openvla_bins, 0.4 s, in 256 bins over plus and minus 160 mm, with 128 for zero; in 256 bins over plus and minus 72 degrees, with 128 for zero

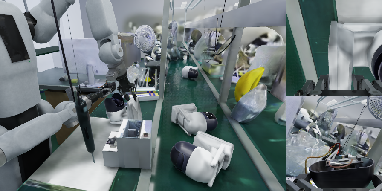R -193 -37 903, 41 -37 83, 83 -24 -51, 96. L -59 31 881, 28 73 62, -93 5 35, 37. Camera 517, 0 -92 -39

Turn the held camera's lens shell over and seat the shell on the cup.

117 109 125 99 156 68 137 128 128 128 128 128 128 0
